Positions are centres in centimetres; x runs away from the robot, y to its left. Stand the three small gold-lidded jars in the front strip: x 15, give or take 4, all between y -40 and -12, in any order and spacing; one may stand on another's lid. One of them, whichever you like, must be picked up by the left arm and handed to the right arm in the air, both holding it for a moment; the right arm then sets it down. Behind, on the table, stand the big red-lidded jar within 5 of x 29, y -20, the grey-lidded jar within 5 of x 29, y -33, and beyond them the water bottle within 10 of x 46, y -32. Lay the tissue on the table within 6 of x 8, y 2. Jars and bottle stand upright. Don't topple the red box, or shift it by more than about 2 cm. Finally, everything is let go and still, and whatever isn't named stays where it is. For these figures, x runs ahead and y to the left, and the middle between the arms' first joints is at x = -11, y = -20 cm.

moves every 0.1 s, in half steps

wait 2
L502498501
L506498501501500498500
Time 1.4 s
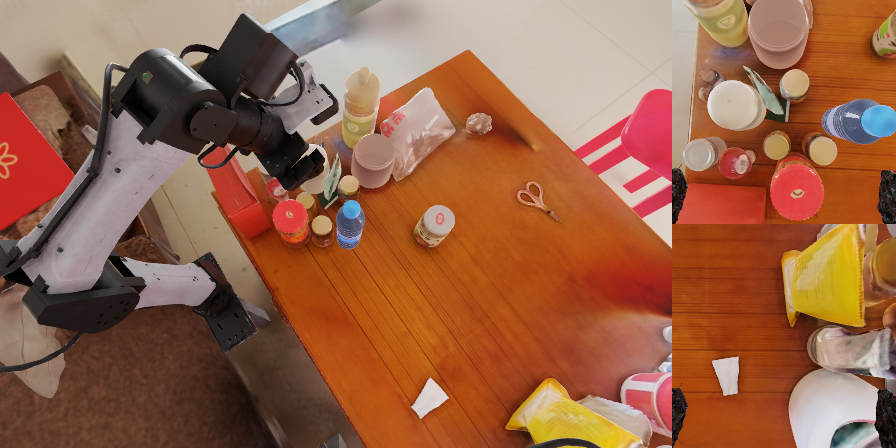C571 R570625211539589524553499415094 L491625325539588528558501418094

L521504489505506491495
L535512477508512486495
L544520464512518477490
L547514458515522469492
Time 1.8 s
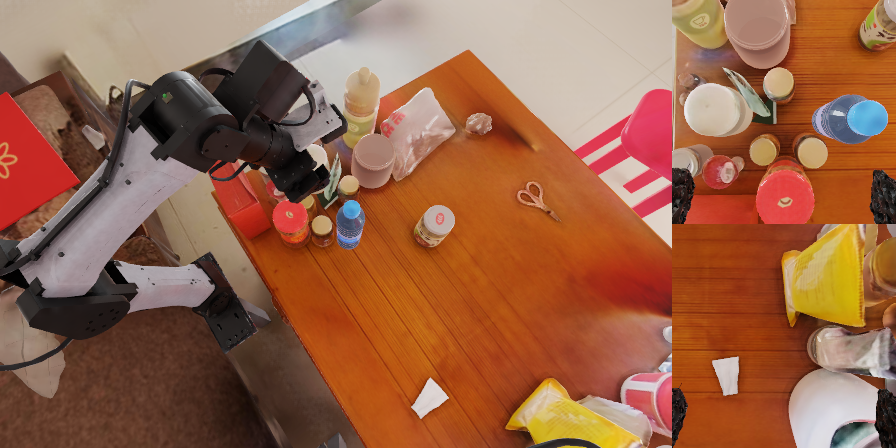C571 R570625211539589524553499415094 L494631321542587526551501414085

L549506460517524461487
L557502458517528457490
L563504459518532455487
L562500461517532457491
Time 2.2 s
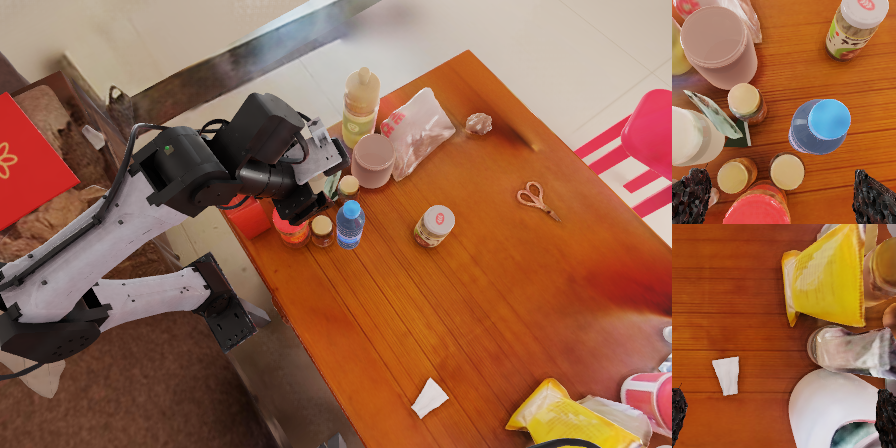C571 R570625211539589524553499415094 L499638314556579524541499409068

L554488474516526463495
L548484480514522466493
L544486482513520471494
L539492479511520474500
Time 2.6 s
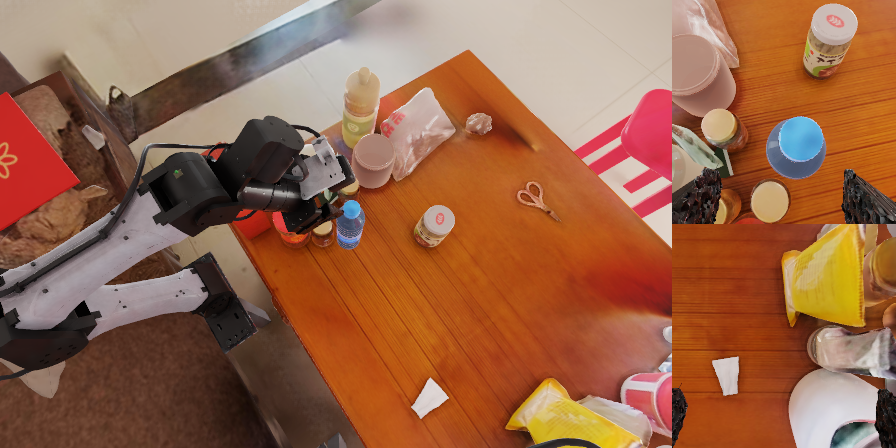C571 R570625211539589524553499415094 L504641311566572522533499406061

L532486482512518477500
L526484488510514480500
L522486490508512484500
L520492491506510487500
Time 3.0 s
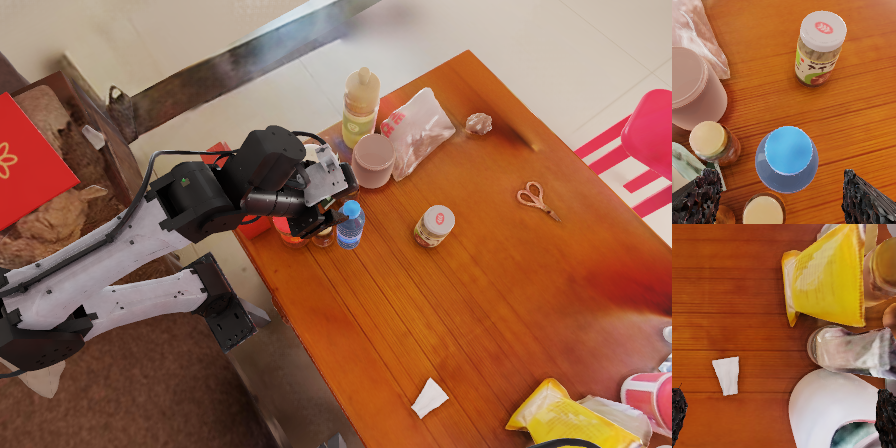C571 R570625211539589524553499415094 L506643310569569522530499405061

L517496492505510489500
L515496491505510489500
L515496491505510489500
L514490492505508489500
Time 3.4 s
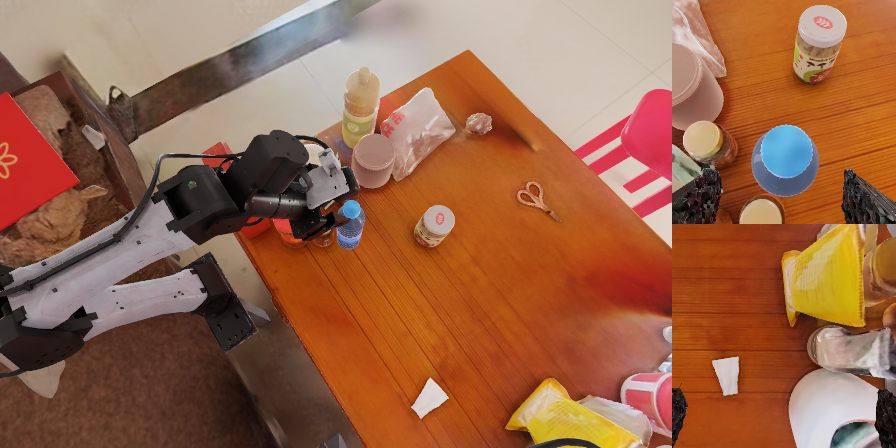C571 R570625211539589524553499415094 L506645310569569521530499404061

L512484491505508489500
L512480491505508489500
L511480490505508489500
L511480490505508489500
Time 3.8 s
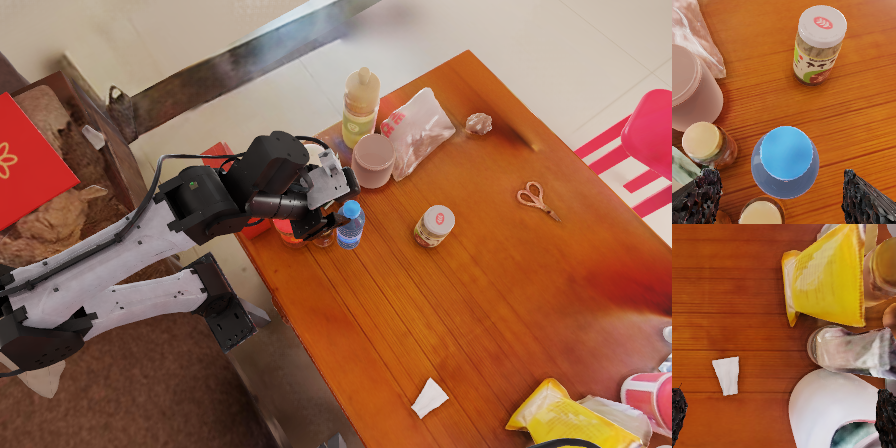C571 R570625211539589524553499415094 L507645310570569521529499404061

L511480490505508489500
L510484492504508490500
L506490494503506495500
L504496498
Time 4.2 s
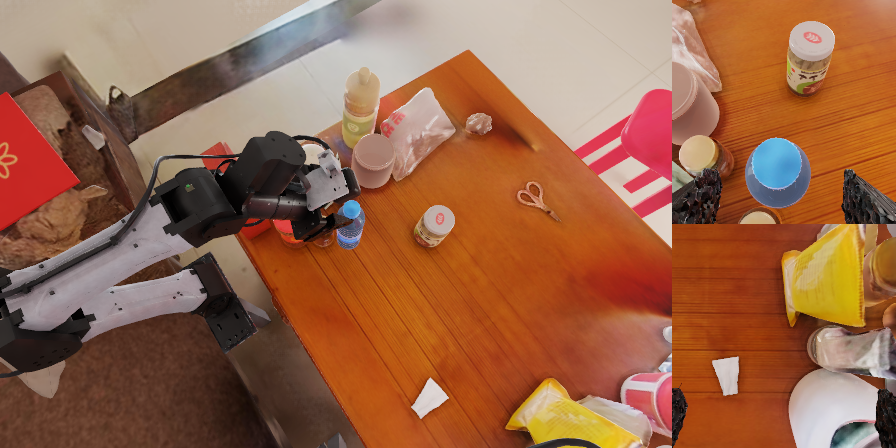C571 R570625211539589524553499415094 L508643309573565520526500403061

hold
hold
hold
L510516506501498498500
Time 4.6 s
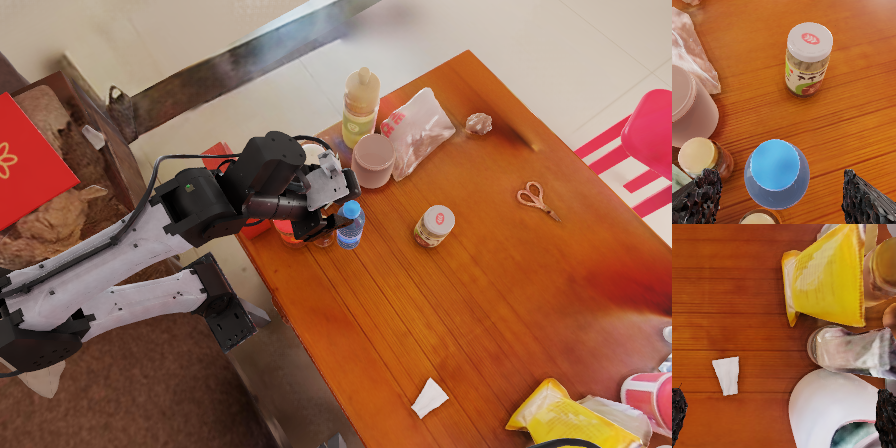C571 R570625211539589524553499415094 L508643308573565519525500403061

L519530512
L517530511
L518528513
L518526513
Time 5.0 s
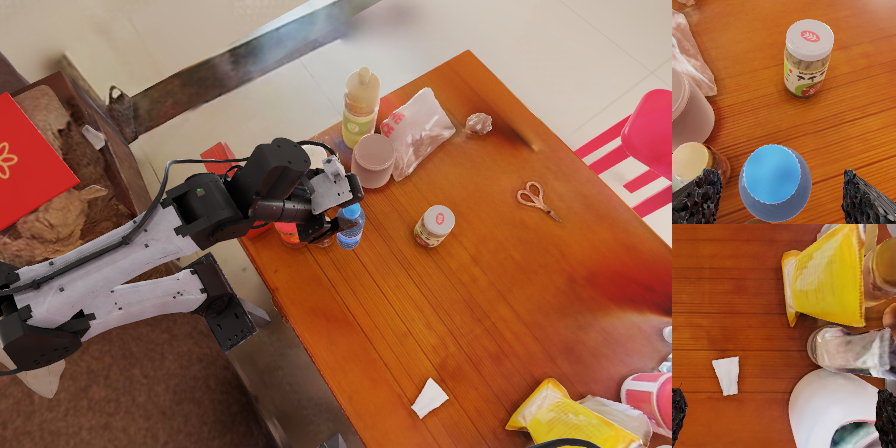C571 R570625211539589524553499415094 L510647309574564519524501403061

L515530514
L511528512
L510524514
L509522512
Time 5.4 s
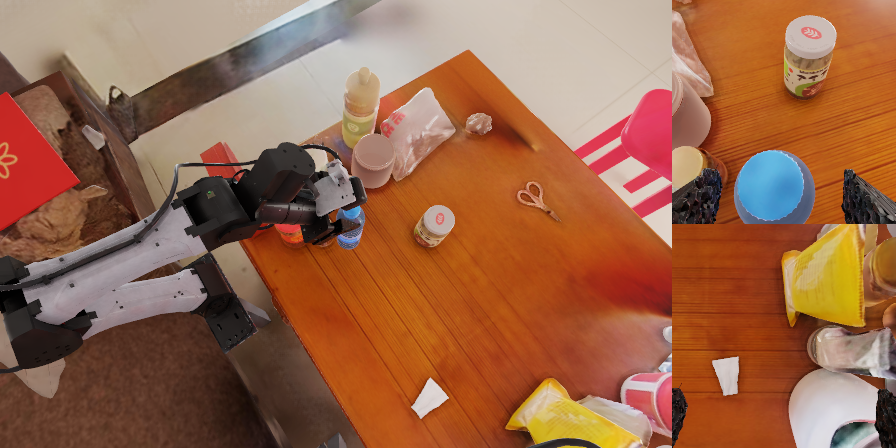C571 R570625211539589524553499415094 L512650309575563519524501403061

L509526512
L507522511498496503500
L505520510497496505500
L504520509497496505500
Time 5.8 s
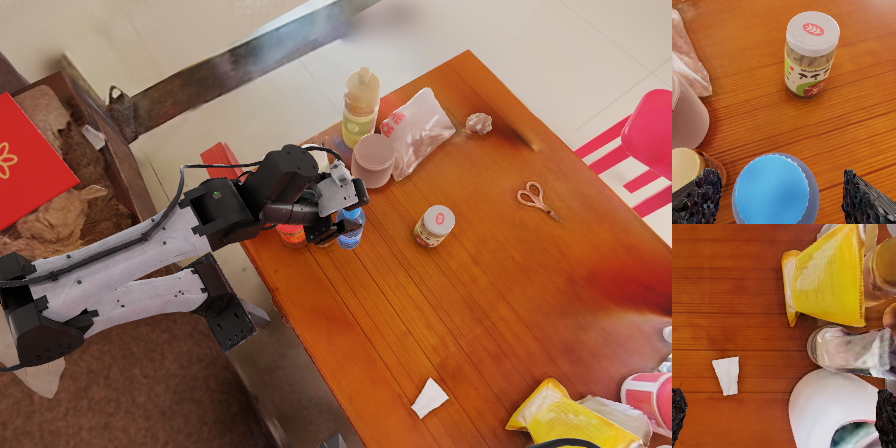C571 R570625211539589524553499415094 L512652310575564519524501403061

L502516508498496503500
L500514507498496503500
L500514507498496503500
L500512507498496503500
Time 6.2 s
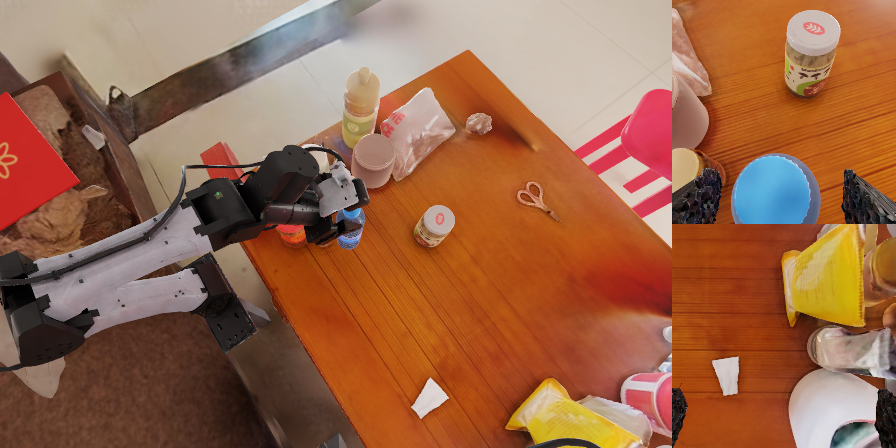C571 R570625211539589524553499415094 L513653310575564519524501403060

L500512507498496503500
L500512507497496505500
L499510506498496503500
L499508506
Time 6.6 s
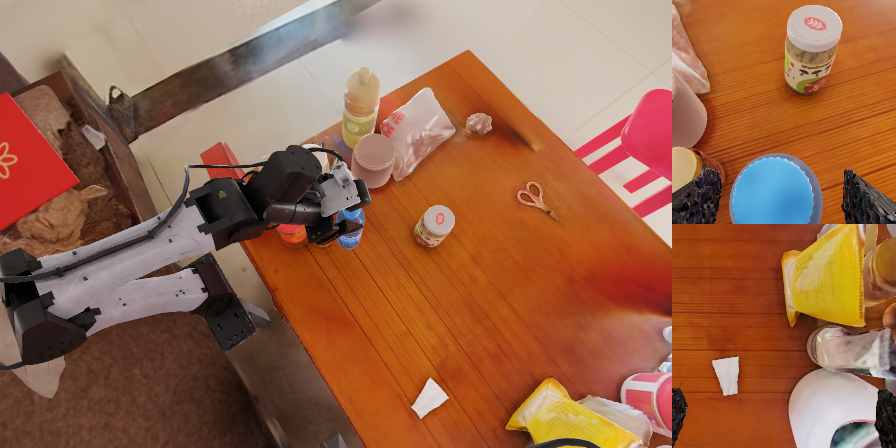C571 R570625211539589524553499415094 L513654310574565518524500403060

L497502505
L498502503
hold
hold
L498500503
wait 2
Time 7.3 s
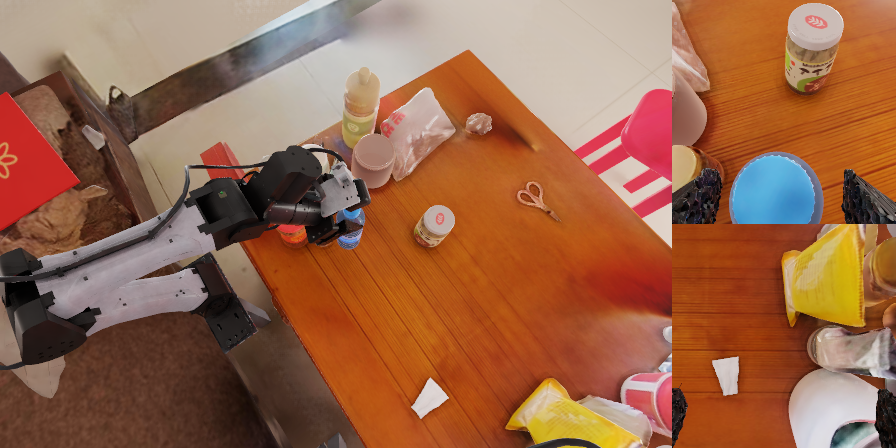C571 R570625211539589524553499415094 L513654310574565519525500403060

L499498502500498500460
L499498502500498500460
L500498500500500500476
L500498500500500500489
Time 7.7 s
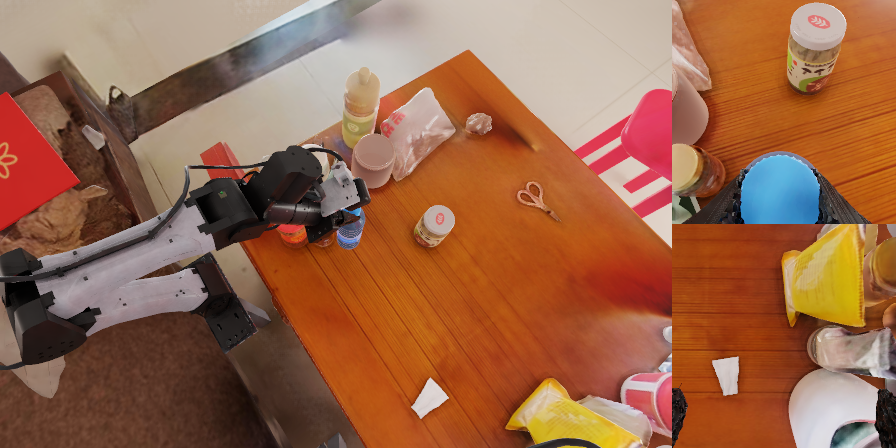C571 R570625211539589524553499415094 L513654310573565519525500403029

L500498500500500500489
L500498500500500500489
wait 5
L502472501502500497490
L503446502503500495490
L512438500506500494490
L519440495505500496490
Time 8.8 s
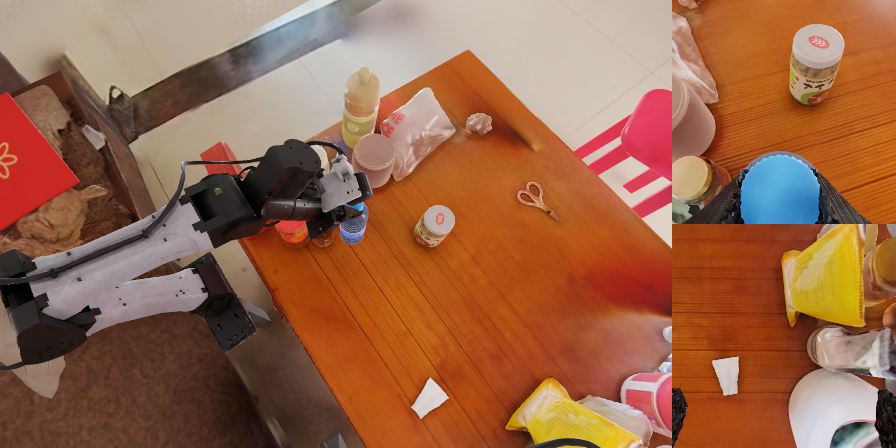C571 R570625211539589524553499415094 L514648311576562521526501403029

L534458483
L546474475498500503490
L556480474496500502490
L558478475
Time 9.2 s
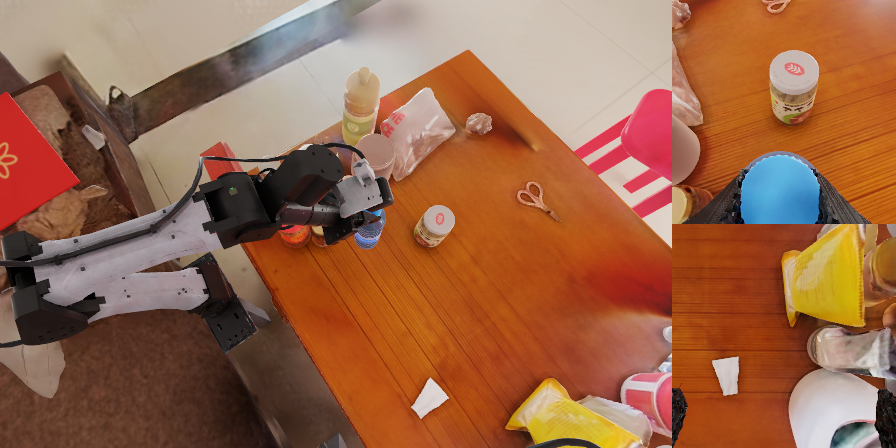C571 R570625211539589524553499415094 L522645306576563518523501403029

L560476479498498499490
L566470477
L569470479500500496490
L571470480501500494490
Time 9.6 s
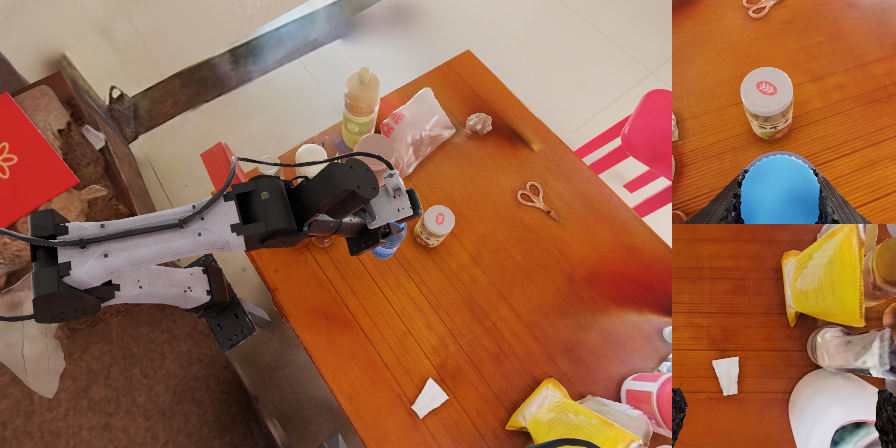C571 R570625211539589524553499415094 L531644301574565516521500402029

L573470481503500492490
L575468478503500492490
L578466477502502489490
L579466478502502489490
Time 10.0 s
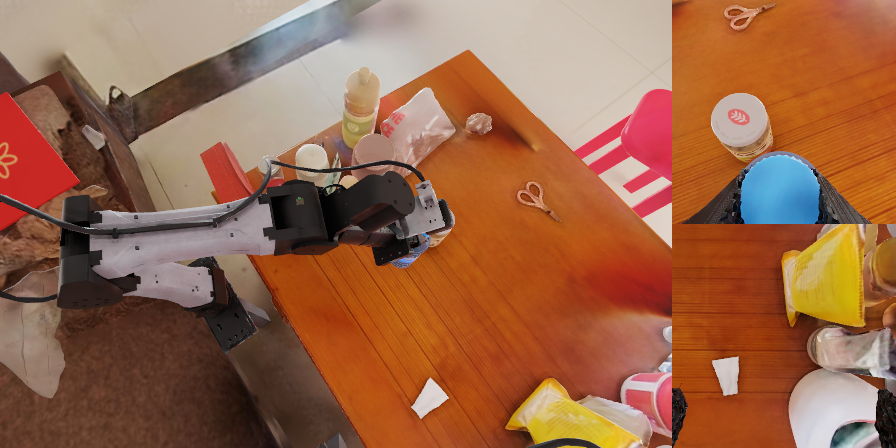C571 R570625211539589524553499415094 L541644297574565514518500402029

L580470481502502489490
L581474480501502491490
L583478483501502491490
L584482486501502494490
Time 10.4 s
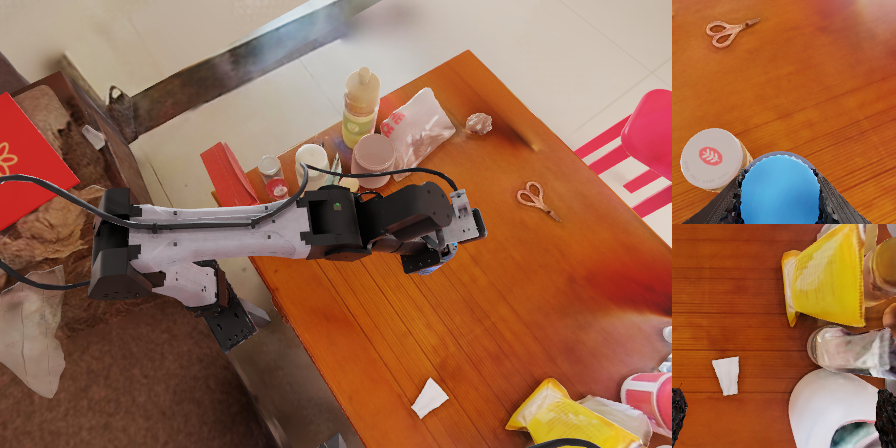C571 R570625211539589524553499415094 L552643293575565512516500401029

L583486495501504494490
L583488499501504494490
L582490501501504494490
L584490501501506494490
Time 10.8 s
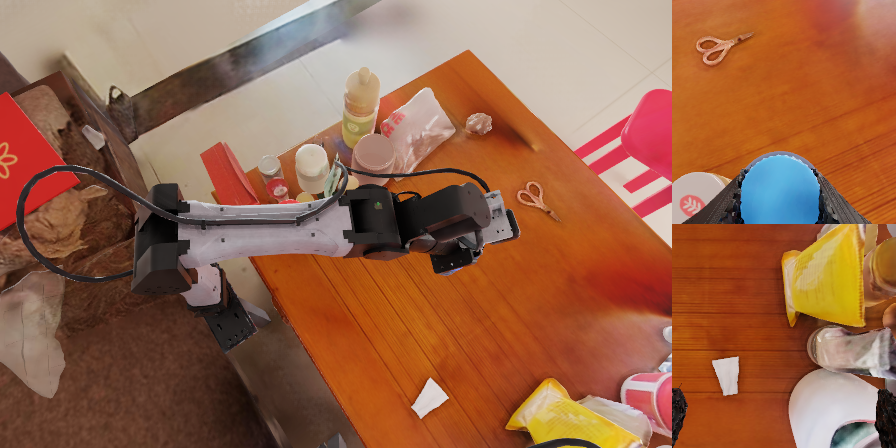C571 R570625211539589524553499415094 L564644294575565512515500401029

L584490501501508494490
L584492498500508496490
L580496496501510498490
L577502494502510501490
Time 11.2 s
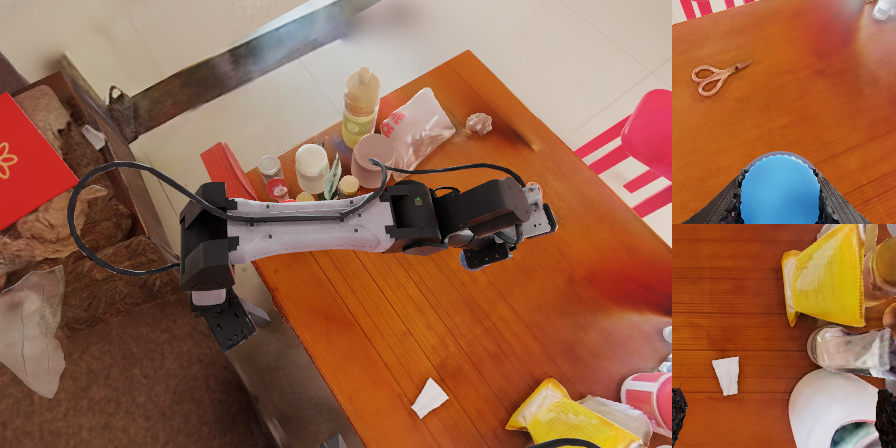C571 R570625211539589524553499415094 L577643295577563512515500401029

L572512493500512504490
L567522490500512507490
L561530489500514507490
L555534487500514507490
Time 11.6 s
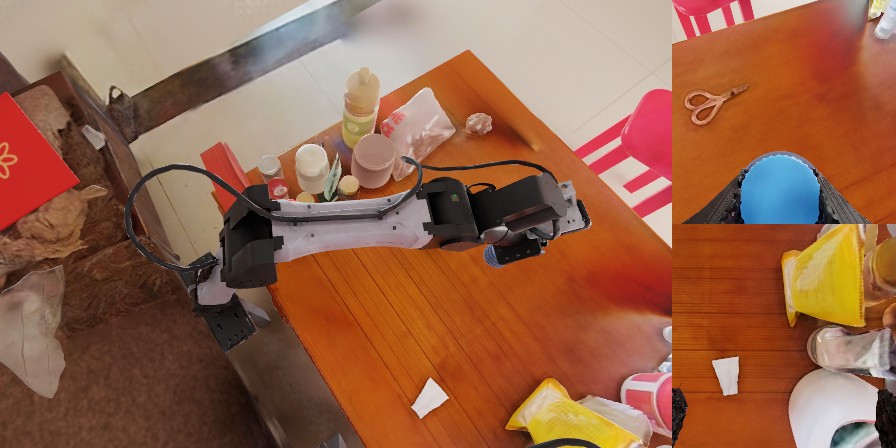C571 R570625211539589524553499415094 L589644297578562512514500401029

L534530483500512507490
L527530484500512507490
L520530482500512507490
L520524482499512506490
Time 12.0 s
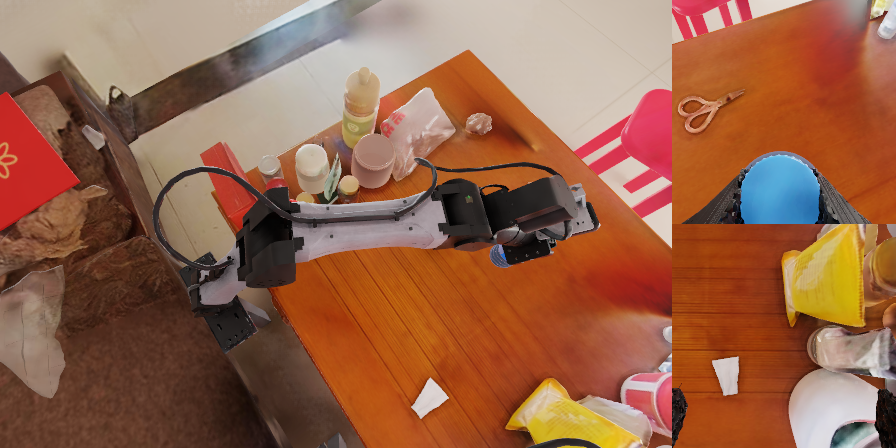C571 R570625211539589524553499415094 L593647297577562511514501401029

L513530482499512506490
L509534482499512506490
L506530483500510504490
L506534483499510506490
L504540482499510506490
L503546483500510507490
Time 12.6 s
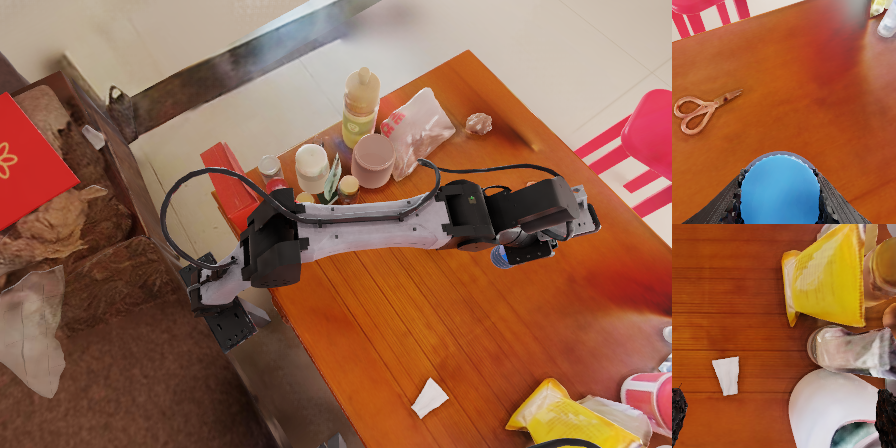C571 R570625211539589524553499415094 L594649297577563510513500401029

L503552483499510509490
L503546483499510506490
L508538484500510504490
L508536484500510504490
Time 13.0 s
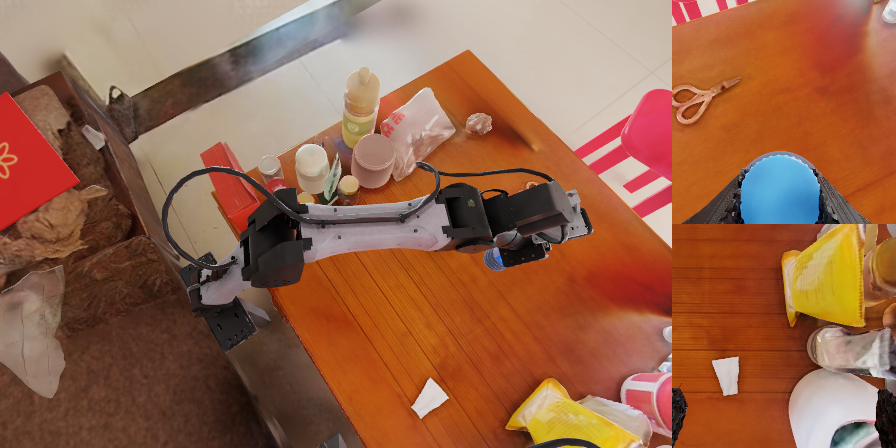C571 R570625211539589524553499415094 L593652297575565510513500401029

L509526485499510502490
L509524485499510502490
L509526485499510502490
L508526484499510502490
L507524485501508503490
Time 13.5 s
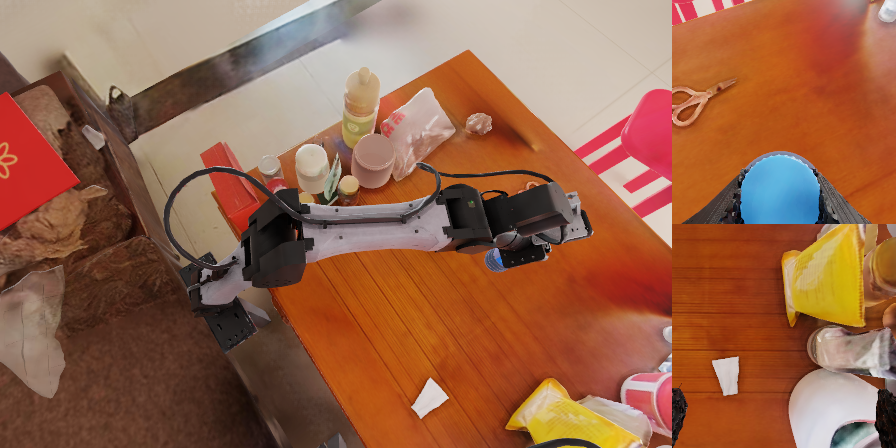C571 R570625211539589524553499415094 L594653296575565509511500401029

L505520489501506503490
L503508492
L500504496
L499506497
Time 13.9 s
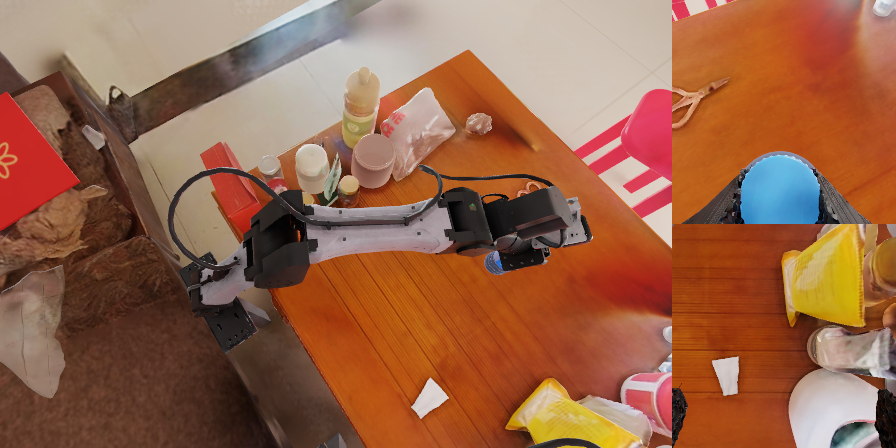C571 R570625211539589524553499415094 L594654295576565507509501400029

L498504499
L498504499
L498504499
L498504499
L500504500
L500504500
L500504500
L500504500
L500504500
L498504499
L498504499
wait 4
L499504502499500502530
L499504502499500502530
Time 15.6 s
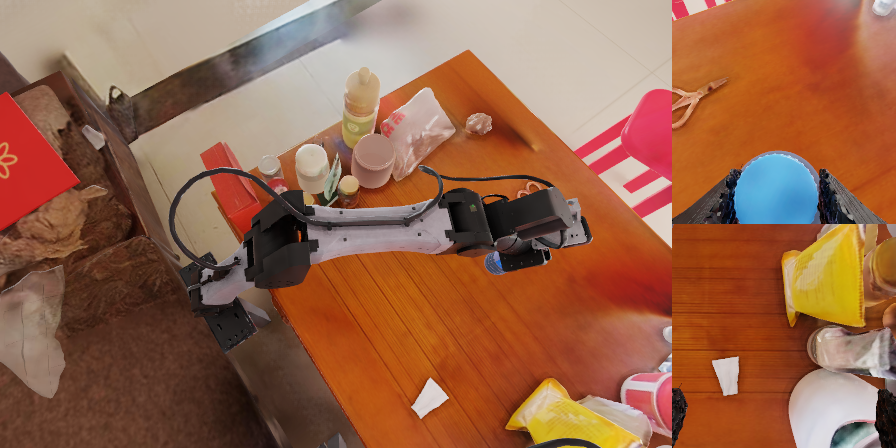C571 R570625211539589524553499415094 L595656295575566507509501400048

L499500502499500502520
L496488502
L496478502
L498478503
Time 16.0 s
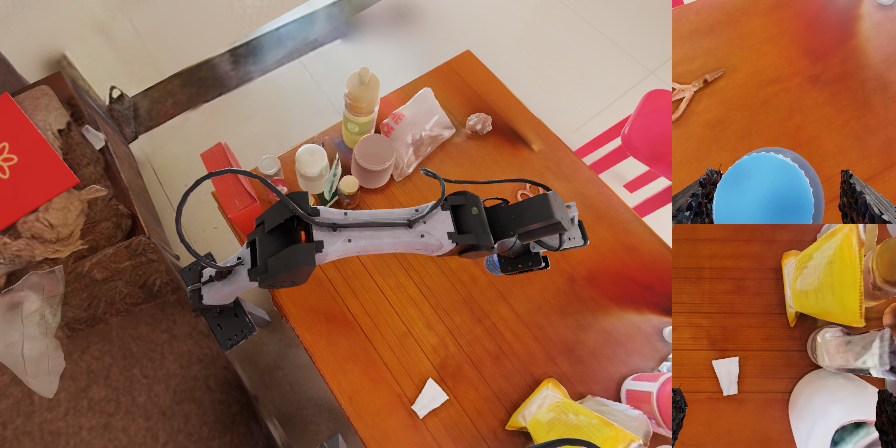C571 R570625211539589524553499415094 L595658294574567507508501400058

L487456502
L476436501500500500500
L471426501
L473414502
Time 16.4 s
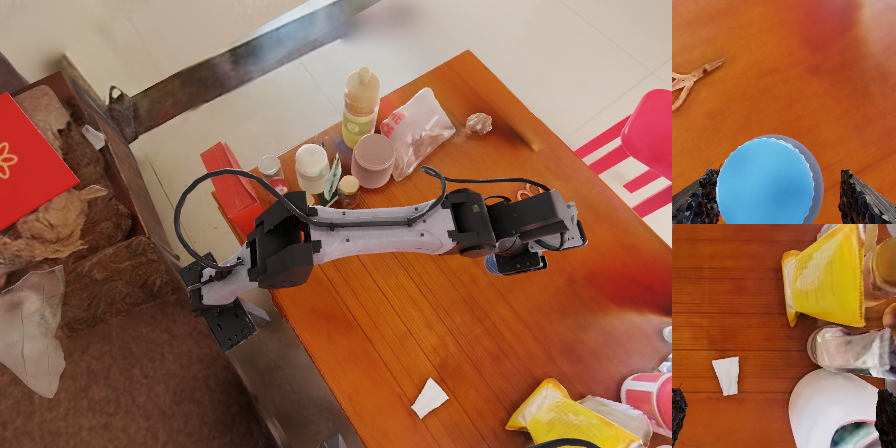C571 R570625211539589524553499415094 L592657294571570506508500400058

L455416505500500496500
L438416509500500496500
R500504519 L424424509501502498500
R498508537499500497500 L413442512501502503500
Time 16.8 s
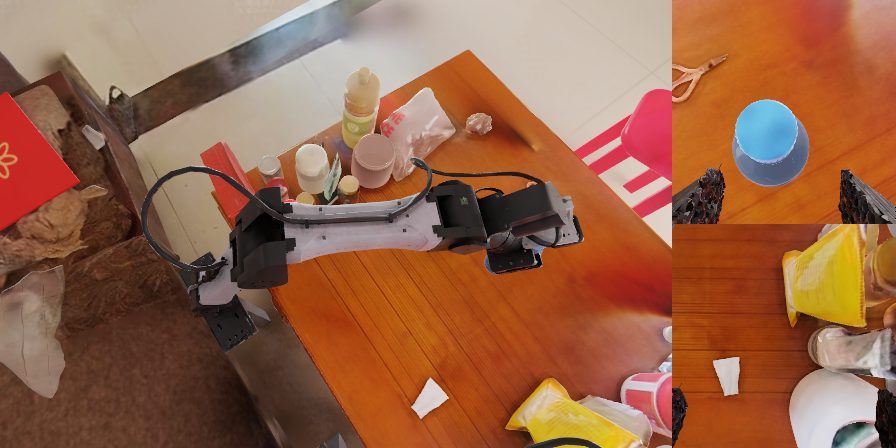C571 R570625212539589525554499416094 L585650293571571505508500400058

R496516556499498497500 L411462518500502507506
R498522564 L412478521502502513506
R502522565499502497500 L410484520502502513505
R505522564500502496500 L408484516502502513500
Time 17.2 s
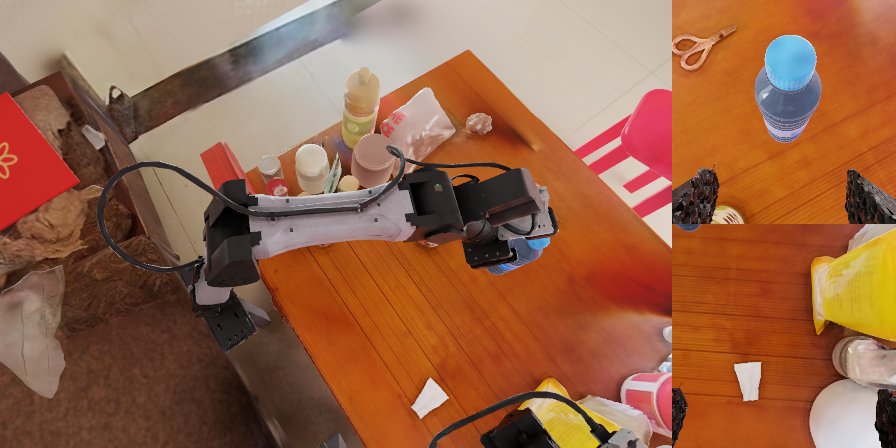C571 R567628223537589527559500419094 L573648295566575505508499400064

R507526565499502497500 L406484515502504513500
R507526565499502497500 L408480516502504513500
R506524567499500497500 L408482516502504515505
R506526567501500498500 L406488515502504515505
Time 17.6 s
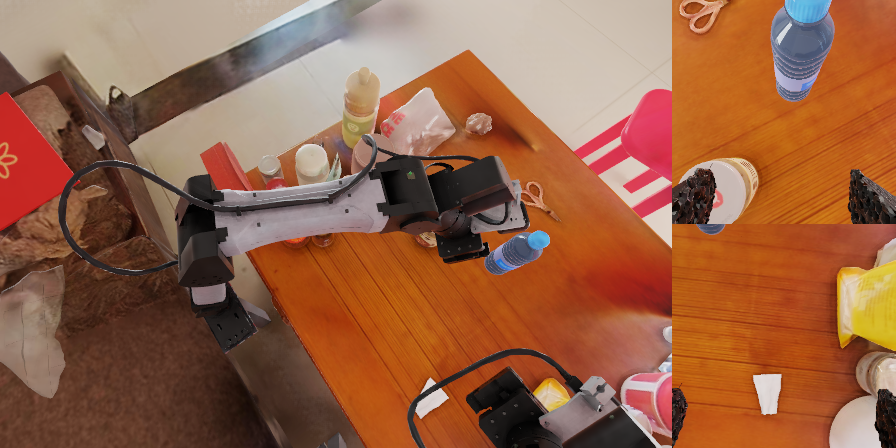C571 R565632233536589528562500422094 L562647297560580504508499400067

R504526566501498498500 L404492511501504517505
R503528568499498497500 L401494512500504519500
R502526569500498496500 L403494513500506519500
R502528569500496496500 L403494513500506519500
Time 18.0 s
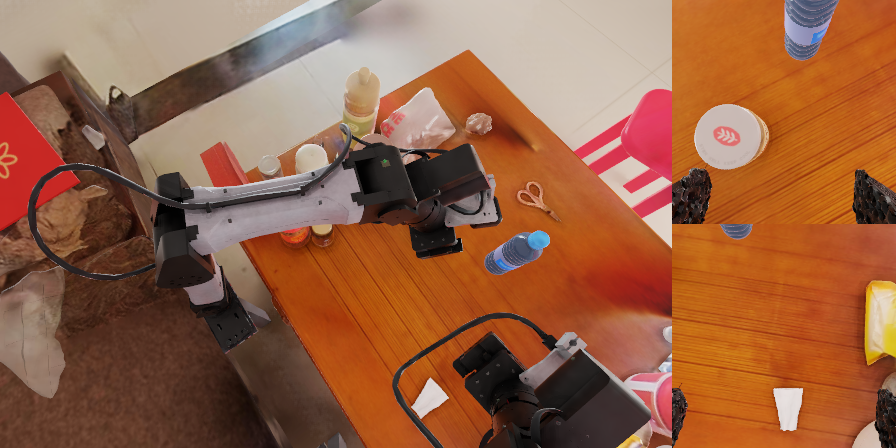C571 R563636244534589530566500425094 L550647300553585503507500400071

R503528570500496496500 L401498512500506519505
R503528570499496497500 L399498511500506519505
R502526572499496497500 L399500511499506521505
R501522574500496496500 L399500511499506521500
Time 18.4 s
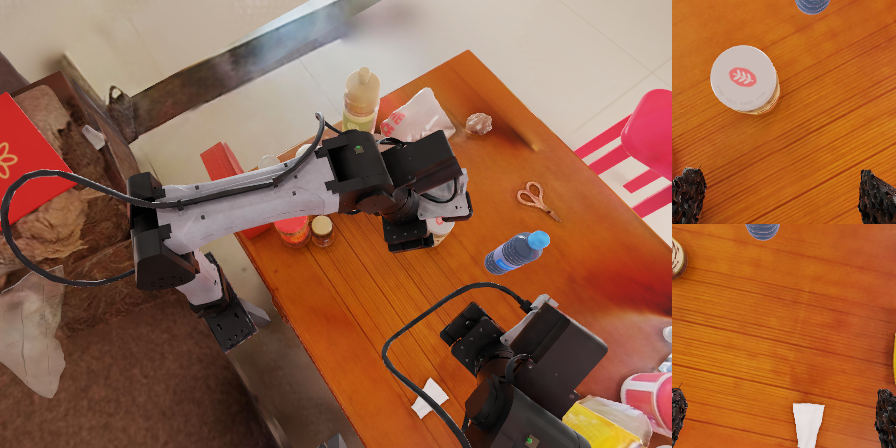C571 R562642254530590530570500428094 L538647302546589503506500400076

R503514575503494495500 L400502509499506521500
R504506578504494493500 L397504507500506523500
R504500580507494493495 L398502505498506522505
R503502582507494493495 L398502505498506522505
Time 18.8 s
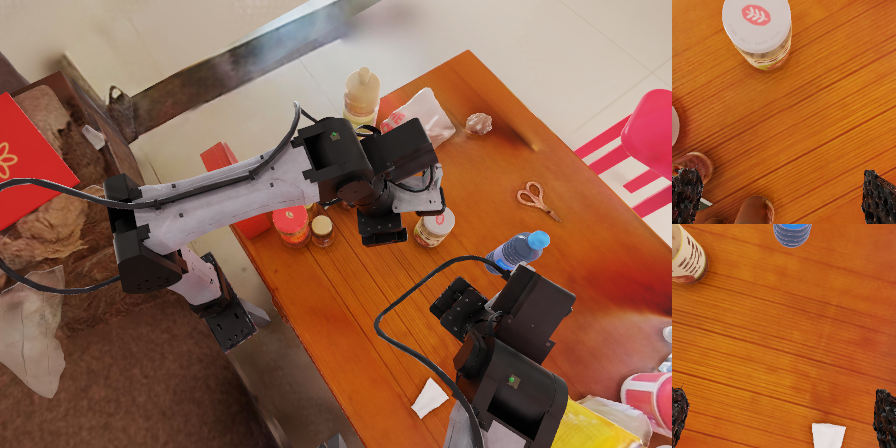C571 R560646265528591531574500433091 L527648305537593502506500400080

R502504581505494491500 L395504506498506522506
R503506579504494493500 L395506503498506522500
R503506579504494493500 L396506501498508522500
R501508578506494494500 L396506501499508521500
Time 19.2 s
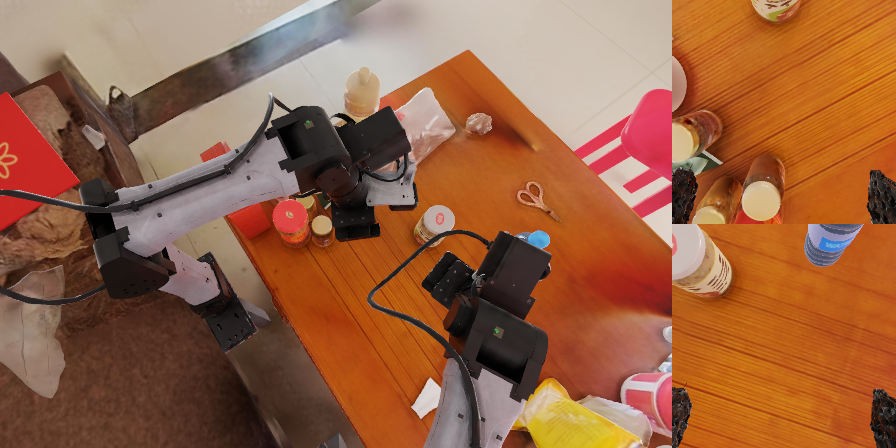C571 R558650276526591533578500437090 L515648307530595502505500400084

R498508579506494494500 L397508502499508521500
R497510581503494495500 L396510501499506521500
R499512582503494495500 L397510502499506521506
R497514581503494495500 L397510502498506522506
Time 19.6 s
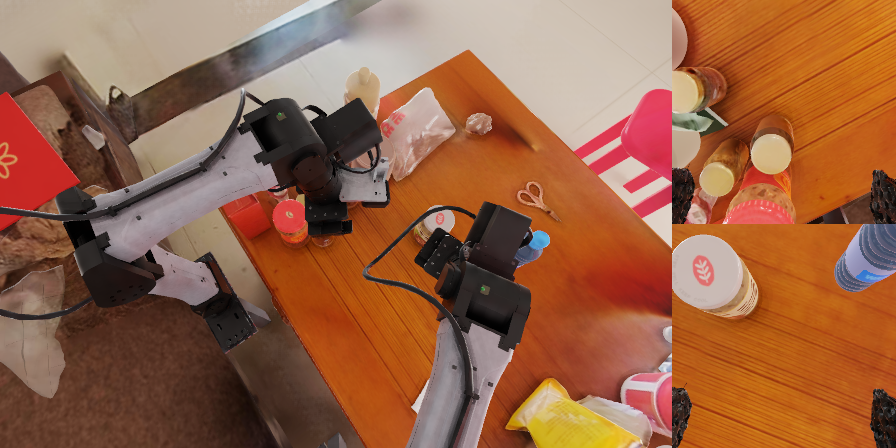C571 R557653287525590535581501441090 L504649309523597501504500400088

R496518575503494495500 L396512504499508521505
R498518576503494495500 L396516504501508522500
R496520578503494495500 L396520501501508522500
R498522576503494495500 L402520503502508520500
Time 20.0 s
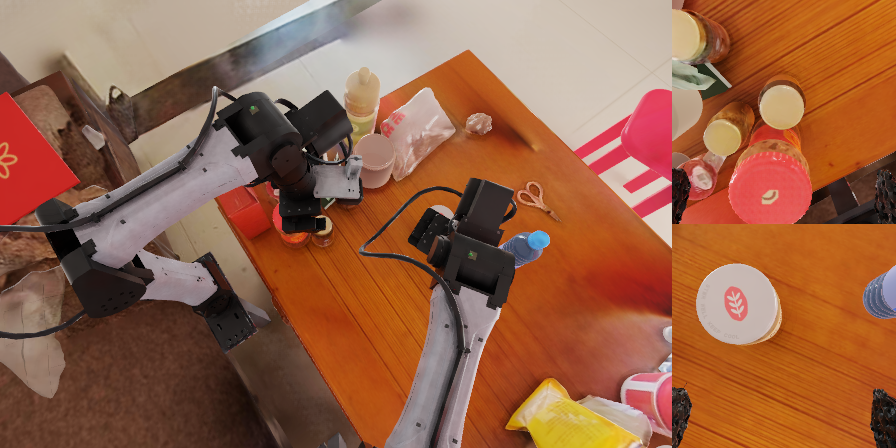C571 R556657297523590536583501445090 L493652311518598500504499400091

R499516556 L423516499501508517500
R499516547 L436518498502506515500
R502514542503498495500 L447518495500506514500
R501514543505498496500 L448520496502504513500
